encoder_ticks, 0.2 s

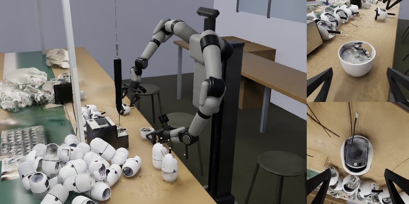R joints -36 89 -67 -117 -117 -27 -13, 336 -357 89, 42 -6 -91, -35 91 -22, 89. L joints -33 45 -95 -73 35 -51 -5, 315 59 41, 40 -89 -23, -91 -40 -1, 89. Camera 930 1692 857, -33 -88 -34, -94 35 0
1639,3055,1290,711,715,1737,1897,89,1676,2560,970,1213,2449,1466,1990,89

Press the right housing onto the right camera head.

1650,3039,1290,721,711,1738,1872,90,1681,2544,978,1221,2461,1478,1987,90
